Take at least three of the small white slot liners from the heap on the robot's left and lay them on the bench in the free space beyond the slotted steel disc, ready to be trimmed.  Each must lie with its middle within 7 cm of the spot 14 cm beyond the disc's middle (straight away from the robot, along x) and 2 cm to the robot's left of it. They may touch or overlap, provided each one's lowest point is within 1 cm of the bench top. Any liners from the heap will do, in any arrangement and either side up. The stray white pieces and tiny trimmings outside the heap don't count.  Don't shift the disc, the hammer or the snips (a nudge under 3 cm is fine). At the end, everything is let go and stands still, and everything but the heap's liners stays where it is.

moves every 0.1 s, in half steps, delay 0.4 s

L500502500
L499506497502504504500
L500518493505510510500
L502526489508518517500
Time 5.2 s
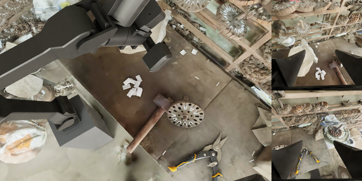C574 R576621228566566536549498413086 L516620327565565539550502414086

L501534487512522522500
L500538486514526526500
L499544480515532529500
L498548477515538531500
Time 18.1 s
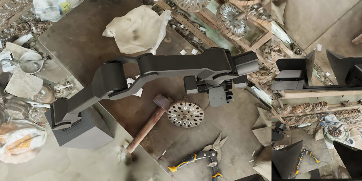C574 R576621228566566536549498413085 L569675309533594507406533497032

L491500499
L469498499501504506500
L439496499501510513500
L408494495502516518500
L382496491502520523500
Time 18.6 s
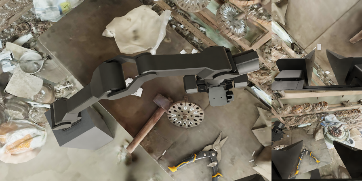C574 R576621228566566536549498413085 L568674309532594507406533497032

L365498484501524524500
L352502483500524526500
L344508480500524526500
L349512476498524525500
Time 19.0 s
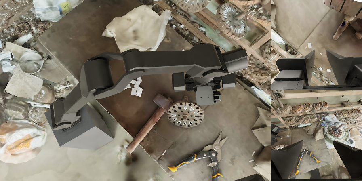C574 R576621228566566536549498413085 L551672309523597505403522506032

L360514477498522522500
L379516477496520517500
L408514481497516512500
L444510488497510508500
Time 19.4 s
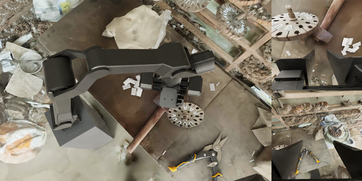C574 R576621228566566536549498413085 L521672304506600501403506523032

L479504496
L496502500
hold
hold
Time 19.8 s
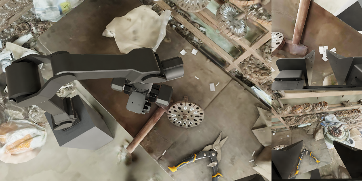C574 R576621228566566536549498413085 L502674301497600499406498534032

hold
L500512500
L502524501500498500500
L500522500
L502520501
L502524501500496500500
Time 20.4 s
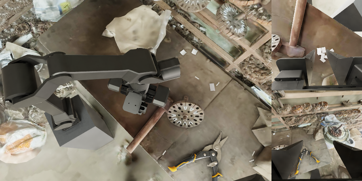C574 R576621228566566536549498413085 L501675301497600499406497533032

L502520501
L499520502
L499522502
L500524500
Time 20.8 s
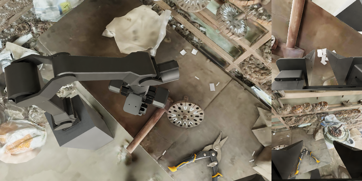C574 R576621228566566536549498413085 L502679301497600499406498533032

L500520500
L500518500
L500512500
L500512500
